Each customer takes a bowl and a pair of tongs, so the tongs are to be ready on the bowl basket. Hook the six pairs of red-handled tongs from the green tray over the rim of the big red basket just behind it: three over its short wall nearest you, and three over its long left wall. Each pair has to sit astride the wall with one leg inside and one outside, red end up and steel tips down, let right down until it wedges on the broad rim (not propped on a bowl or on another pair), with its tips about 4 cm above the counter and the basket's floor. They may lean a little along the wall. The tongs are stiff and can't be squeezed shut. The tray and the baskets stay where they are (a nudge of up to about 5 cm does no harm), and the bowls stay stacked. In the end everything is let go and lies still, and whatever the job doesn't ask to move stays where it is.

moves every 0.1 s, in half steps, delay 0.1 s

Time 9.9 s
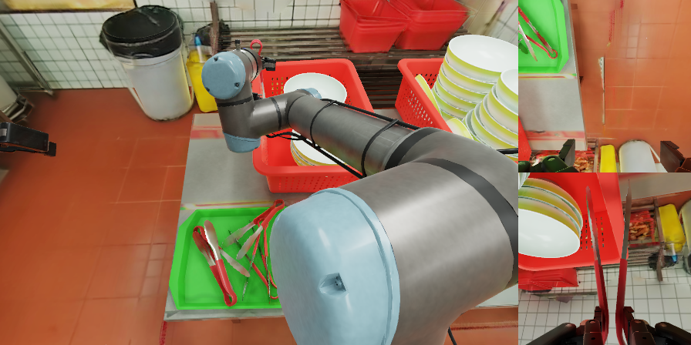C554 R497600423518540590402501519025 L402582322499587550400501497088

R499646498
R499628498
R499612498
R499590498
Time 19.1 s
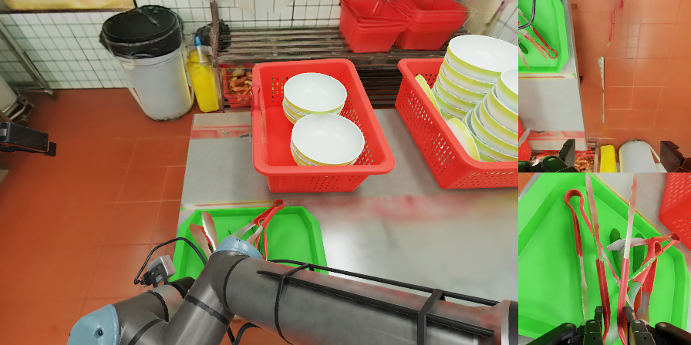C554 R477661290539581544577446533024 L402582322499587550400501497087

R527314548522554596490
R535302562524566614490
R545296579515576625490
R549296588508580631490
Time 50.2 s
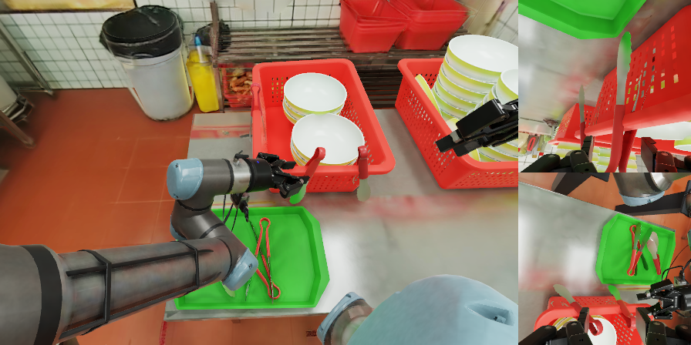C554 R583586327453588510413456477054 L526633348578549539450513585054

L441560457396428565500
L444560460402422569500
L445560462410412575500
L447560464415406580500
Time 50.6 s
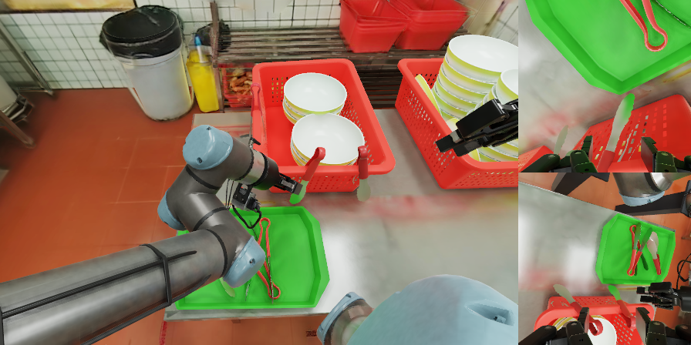C554 R583586327453588510413456477054 L519641343551582527423529557054

L448562467428400586500
L451564469435398590500
L455566470449400593500
L460566470459404594500
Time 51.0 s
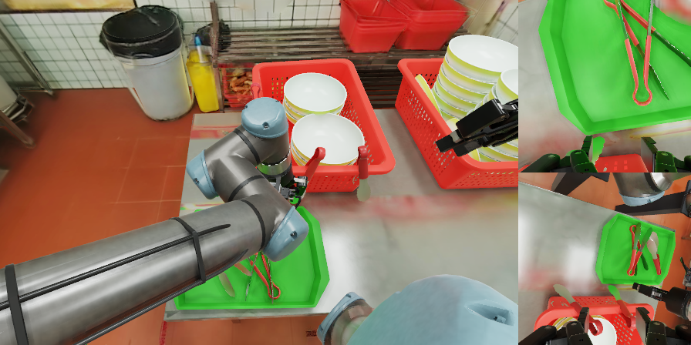C554 R583586327453588510413456477054 L514650339511599509401510514054

L468556476472420580500
L475546480482436566500
L483530486490458545500
L489518493495474526500
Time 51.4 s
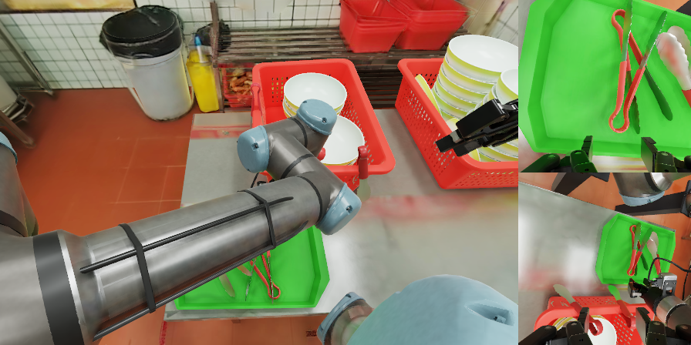C554 R583586327453588510413456477054 L510657336476597492405475480054

L494508495498486513500
L498504499500494506500
hold
hold
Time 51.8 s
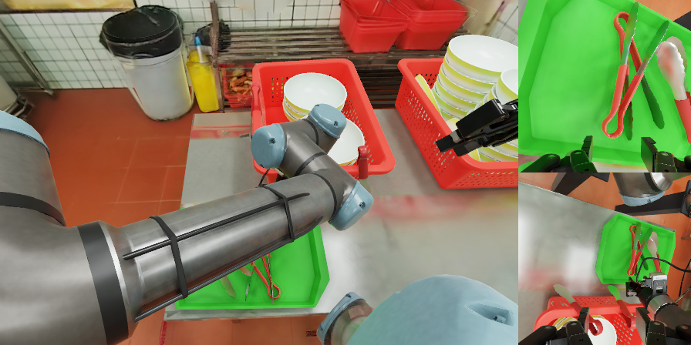C554 R583586327453588510413456477054 L509659336469594488409467473054

hold
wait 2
L493520498500498500507
L486540496500498500507
L475576493500498500507
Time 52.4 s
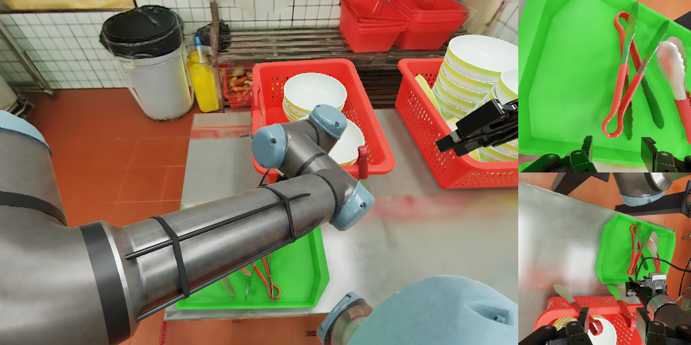C554 R583586327453588510413456477054 L509660336469594489410467473054

L466604489500498500507
L463606488
L466600489
L472576492
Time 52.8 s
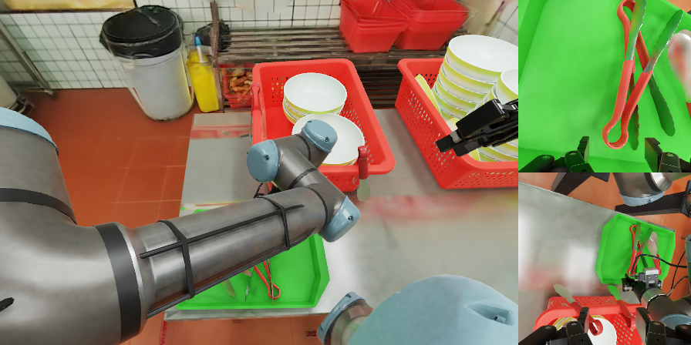C554 R583586327453588510413456477054 L506670334469594489410467472061

L479554494
L486534496
L491520497
L493512498
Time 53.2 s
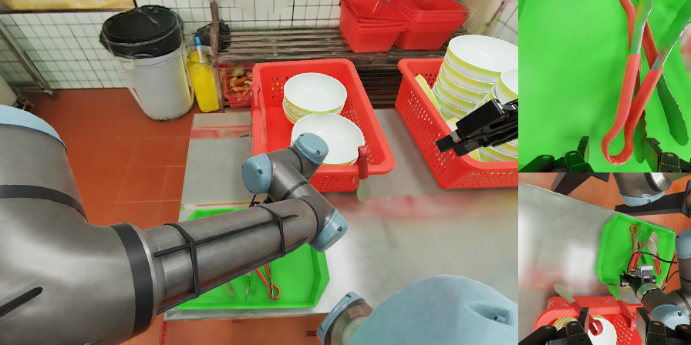C554 R583586327453588510413456477054 L504677334469594489410467472061

L496506499
L496504501
hold
hold
L498502501499500498460
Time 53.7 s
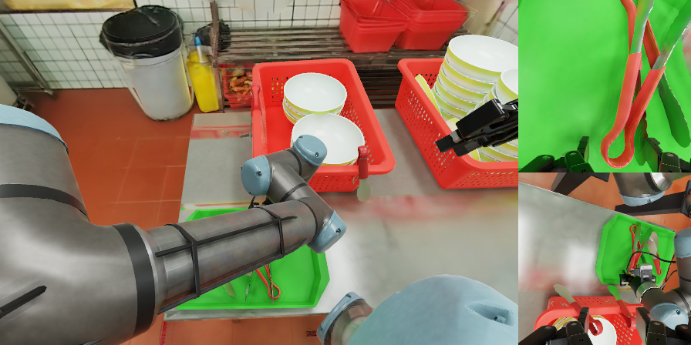C554 R583586327453588510413456477054 L503678333469594489410467472061

L498500501499500498460
L498500499500500500460
hold
L499498498500500500460
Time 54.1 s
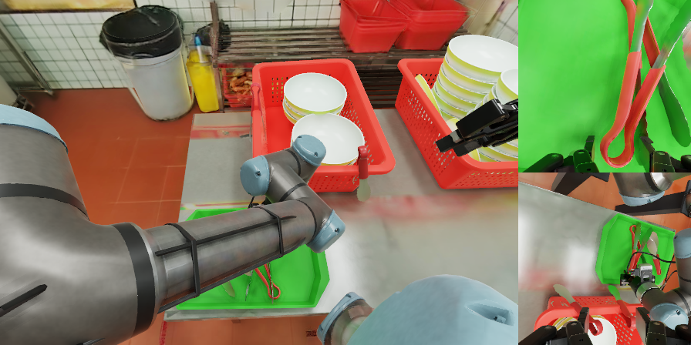C554 R583586327453588510413456477054 L503678334469594488410467472042

L499498498500500500466
L503494495500500500473
L506490492500500500474
L507474489500500500475
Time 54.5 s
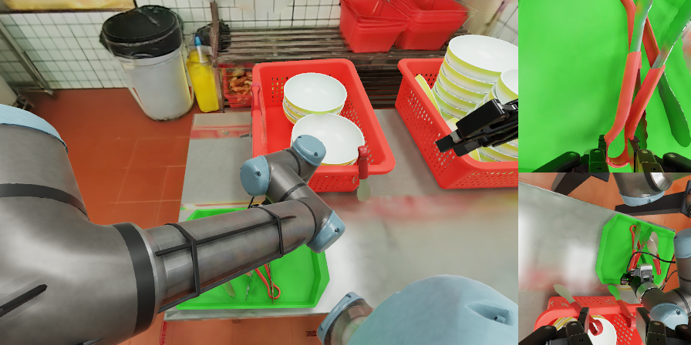C554 R583586327453588510413456477054 L503678334469594488410467472025

L509458487501502498475
L507432489
L507414494
L503388497
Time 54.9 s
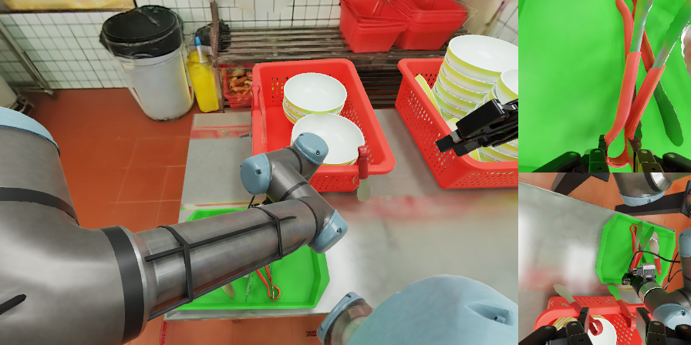C554 R583586327453588510413456477054 L503675333469594489410467472025

L504368499
L500338513
L497316526
L494296548
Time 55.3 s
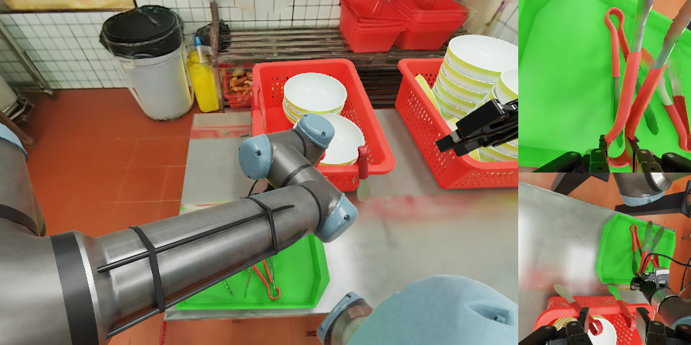C554 R583586327453588510413456477054 L504660333469595489409468473023

L489284566502500501490
L484280586521500502490
L480278600541500504490
L478280615566500505490
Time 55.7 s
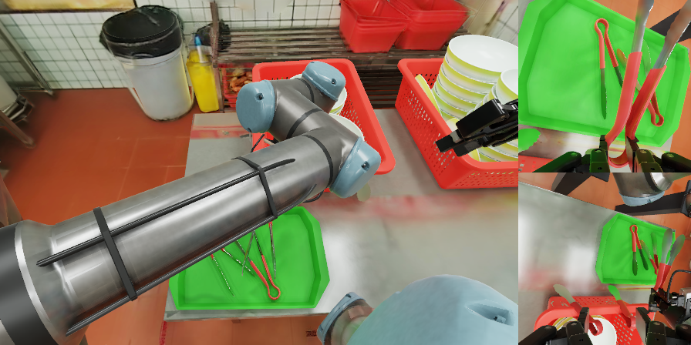C554 R583586327453588510413456477054 L503635340469595492410468472023

L477282626585498504490
L479288638605498502490
L480292648616500498490
L482304662627502493490
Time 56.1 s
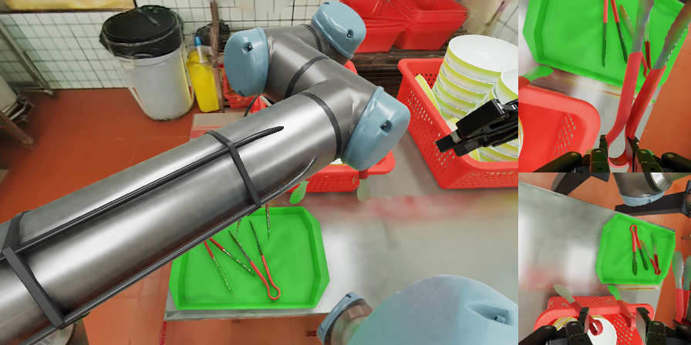C554 R583586327453588510413456477054 L500610356467592522410476463023

L482316670633504489490
L483346664625506485490
L483370653616506484490
L483404637599506483490
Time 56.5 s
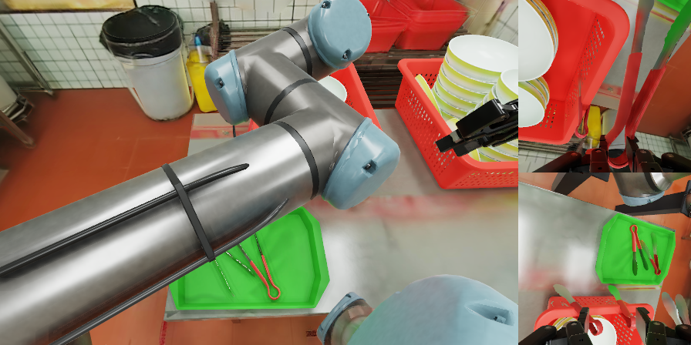C554 R583586327453588510413456477054 L499589377471569567409501459023

L483430624587508484490
L483462618573506484490
L485484615563508487490
L486500600549506489490
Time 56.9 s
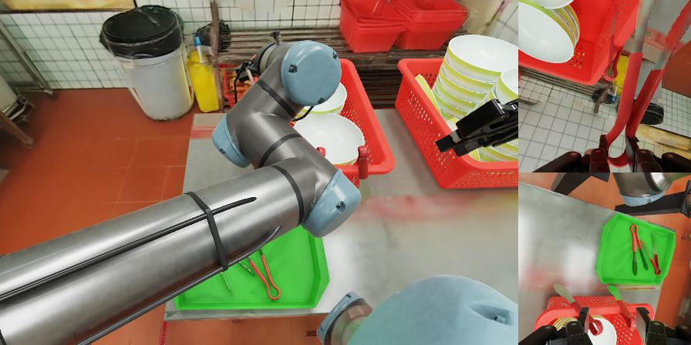C554 R583586327453588510413456477054 L498580393478541589408522467023

L487508583538506493490
L490510555525504494490
L493506533516502497490
L497502518508502498490
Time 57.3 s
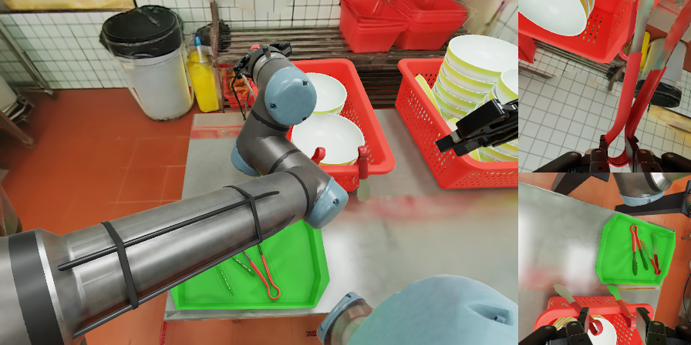C554 R583586327453588510413456477054 L497580403481525595408531474023

L500500508
L501500504
hold
hold
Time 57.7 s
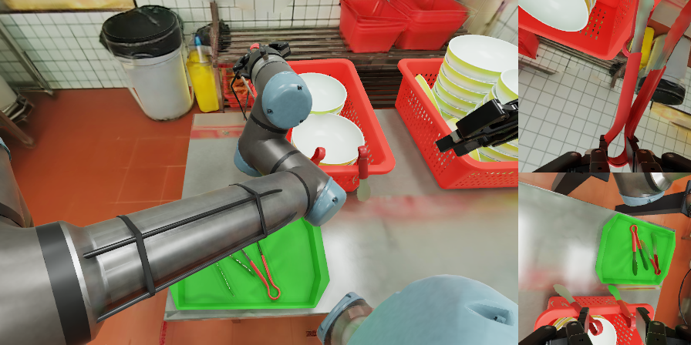C554 R583586327453588510413456477054 L497581405482523596409532475023

hold
L499510502504494499490
L497522505506490498490
L497560505506488500490
L499594504506490498490
L501626502504492499490
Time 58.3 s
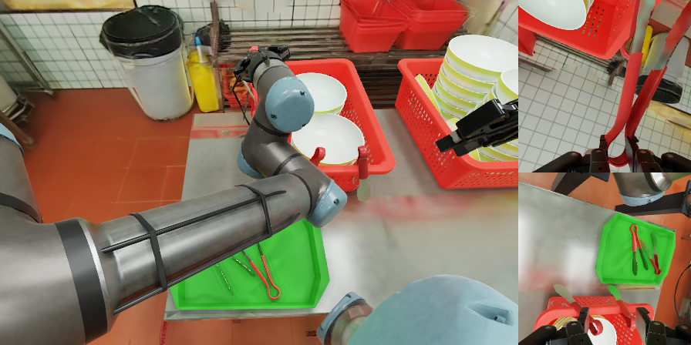C554 R583586327453588510413456477054 L496583406480522595409532473023

L500650500
L500652500
L499648498
L499630498
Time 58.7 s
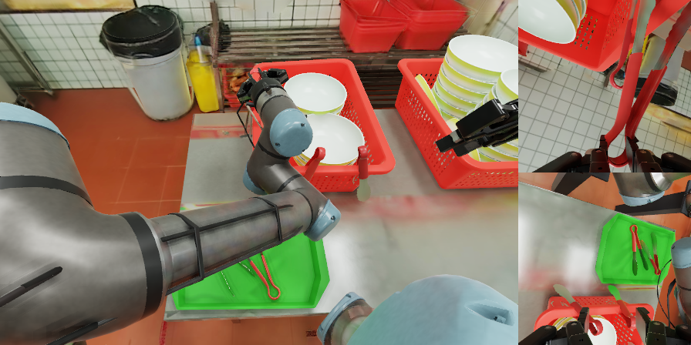C554 R583586327453588510413456477054 L496600406477521595410533471023

L499614498
L499592498
L501576498
L501554498
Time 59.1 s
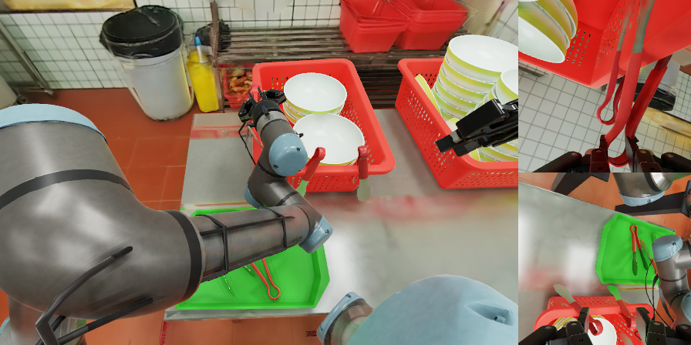C554 R583586327453588510413456477054 L496614406477521595410533471023

L501540498
L501524498
L501514498
L499508498
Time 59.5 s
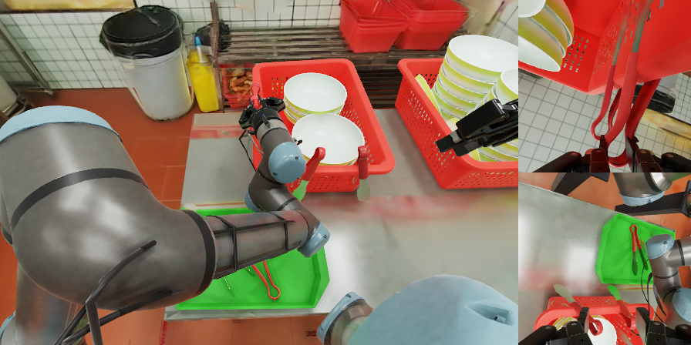C554 R583586327453588510413456477054 L496619406477521595410533471023

L499504498
hold
hold
hold
L500502500500500500531
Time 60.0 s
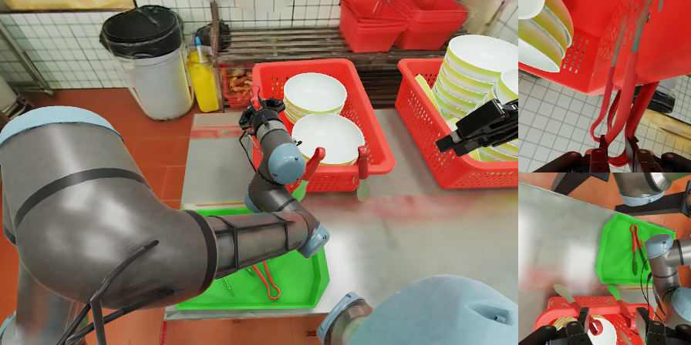C554 R583586327453588510413456477054 L496620406477521595410533471023

L502502499500500500531
L502500499500500500531
L500500500500500500531
L501490489500500500526
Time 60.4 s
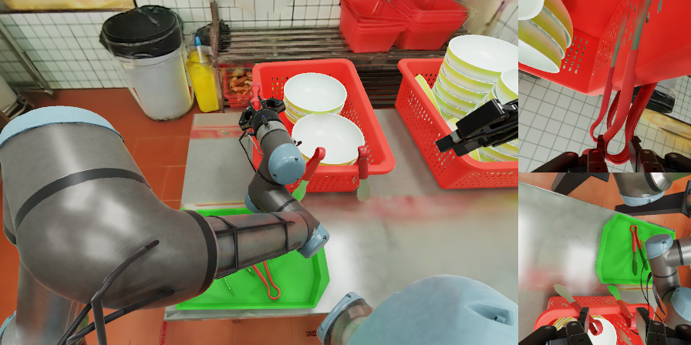C554 R583586327453588510413456477054 L496620406477521595410533471028

L500482479500500500511
L485486438
L468492399498502499500
L450520369476504489500
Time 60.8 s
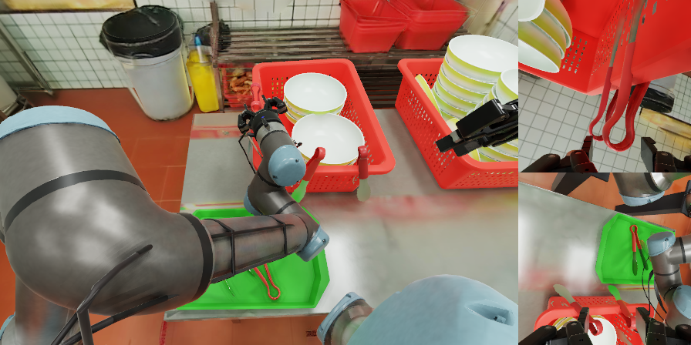C554 R583586327453588510413456477054 L496619403476521595410533471054

L436546350453506476500
L422576338424506464500
L410600327405506454500
L402620319386504449500
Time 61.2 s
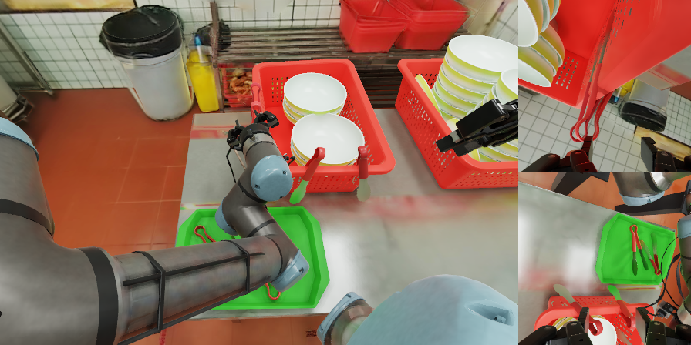C554 R583586327453588510413456477054 L490623387482538591412535468054

L394630313375502446500
L394634308369498446500
L396632308365496447500
L400626307365494449500
